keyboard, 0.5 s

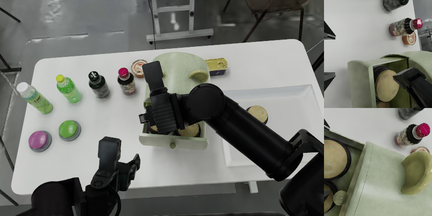R -46 702 310, -9 93 36, 97 0 24, 81. L -148 736 190, 14 73 67, 98 0 -21, 49. Camera 909, -5 90 43, 100 6 0

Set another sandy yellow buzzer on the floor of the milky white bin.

R> a4 f32 w1
